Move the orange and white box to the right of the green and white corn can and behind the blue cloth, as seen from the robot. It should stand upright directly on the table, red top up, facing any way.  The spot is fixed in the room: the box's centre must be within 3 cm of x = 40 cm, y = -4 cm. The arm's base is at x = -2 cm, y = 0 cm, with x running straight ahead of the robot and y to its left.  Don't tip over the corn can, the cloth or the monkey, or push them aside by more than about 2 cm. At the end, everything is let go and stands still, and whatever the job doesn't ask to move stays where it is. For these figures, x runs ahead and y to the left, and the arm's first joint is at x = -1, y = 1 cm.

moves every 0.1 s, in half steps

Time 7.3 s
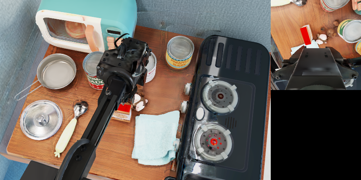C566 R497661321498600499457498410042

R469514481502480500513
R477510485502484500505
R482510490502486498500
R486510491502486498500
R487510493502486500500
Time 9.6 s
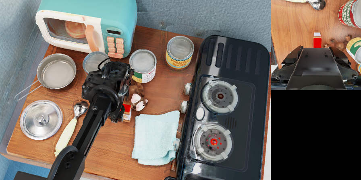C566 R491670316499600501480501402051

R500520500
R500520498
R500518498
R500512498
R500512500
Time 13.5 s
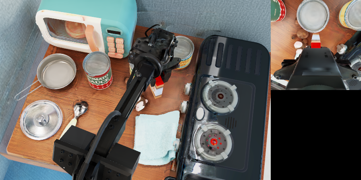C566 R512671334499600500406499465017

R504516501
R504512499
R504510501
R504510499
R504508499
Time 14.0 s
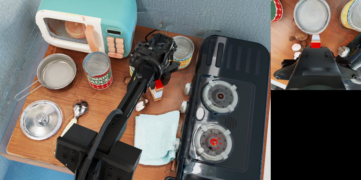C566 R513675334499600500406499465017

R504506501
R504506501
R502504498
R504500501
hold
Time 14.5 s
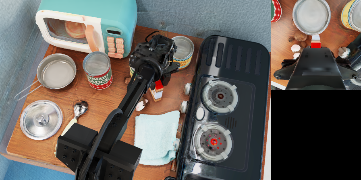C566 R513676334499600500406499465017

hold
R502500498500500498521
R502500498500500498521
R502500498500500500514
R502496500
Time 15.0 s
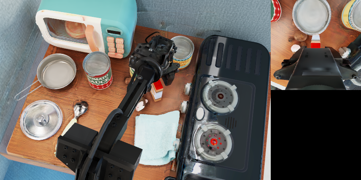C566 R513676334499600500406499465036

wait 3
R502482500
R500468500
R500446502
R500426500
R502418502503500496516
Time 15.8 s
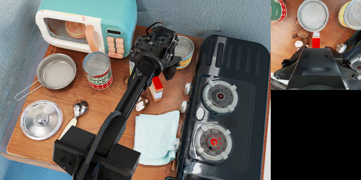C566 R513669334498600499406498465036

R502418500502500498516
R502450500502502498509
R502480500
R500494498
hold
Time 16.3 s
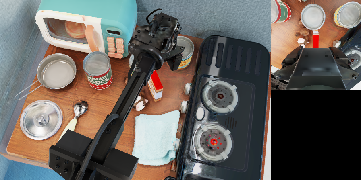C566 R513659334499600501406499466051

hold
hold
hold
hold
hold
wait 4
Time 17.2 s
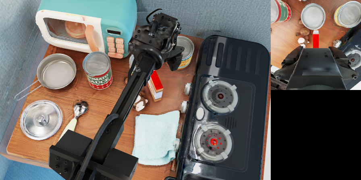C566 R513659334499600501406499466051

hold
hold
hold
hold
hold
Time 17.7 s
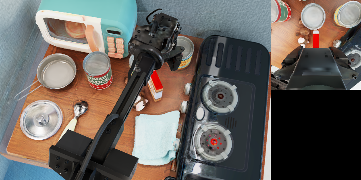C566 R513659334499600501406499466051

done
